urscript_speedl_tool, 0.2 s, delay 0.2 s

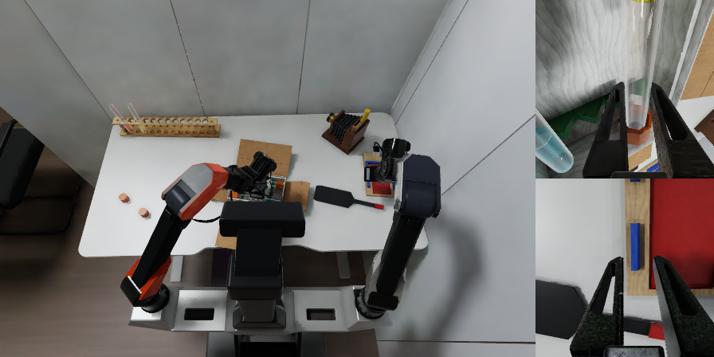R 364 916 503, 3 90 42, 100 0 -7, 19. L -16 956 501, 26 86 44, 17 -49 85, 17. Camera 986, -1 88 48, 100 1 0

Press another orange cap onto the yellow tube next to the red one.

speedl(in_tool([0.000, 0.000, 0.000, 0.00, 0.00, 0.00]), a=5) # right
rq_move(201) # right
speedl(in_tool([0.000, 0.000, 0.000, 0.00, 0.00, 0.00]), a=5) # left
rq_move(169) # left
